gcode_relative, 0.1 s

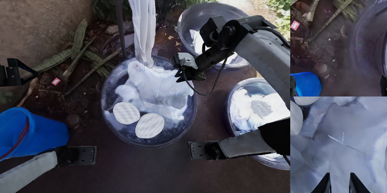R 308 -161 317, -11 57 -82, 99 11 -6, 23. L 274 373 434, 46 -1 -89, -1 -100 1, 98. Camera 90 -3 735, 32 -3 -95, -4 -100 2

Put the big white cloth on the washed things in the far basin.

T1 G91 G1 X2.7 Y5.0 Z-7.4 A-2.5 B2.6 C0.6 S40.1
